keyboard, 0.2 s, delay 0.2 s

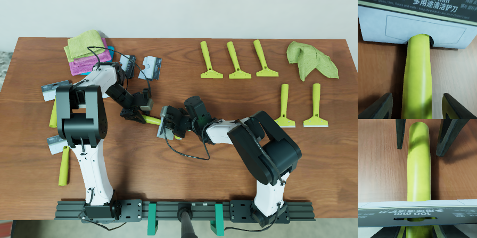R -46 773 260, -79 58 20, 24 1 97, 23. L -127 764 284, 58 75 -33, -22 -25 -94, 44. Camera 794, 1 94 34, 100 -1 0

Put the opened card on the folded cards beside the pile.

R> x23 L> r10 s4 i2 q15 j3 x1
